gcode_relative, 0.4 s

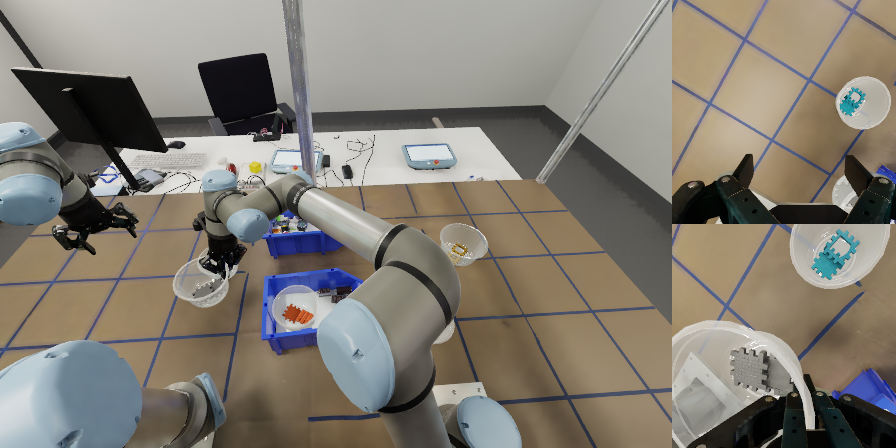R 406 232 211, -20 21 -96, 62 -73 -29, 7. L 425 472 348, 4 2 -100, 52 -85 0, 90. Camera -48 -67 901, 67 -4 -74, -6 -100 0

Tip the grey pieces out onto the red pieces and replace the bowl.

T1 G91 G1 X48.5 Y-112.1 Z7.4 A-5.4 B0.7 C-21.5 S6.5
